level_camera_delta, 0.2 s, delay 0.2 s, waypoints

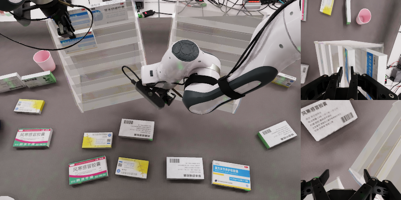R -15 745 471, -27 94 20, -74 -34 58, 88. L -292 504 583, 2 98 22, -22 -21 95, 25. Camera 799, -3 86 52, 100 4 0

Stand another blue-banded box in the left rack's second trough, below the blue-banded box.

R499510500501499499501 L515475480493529504499
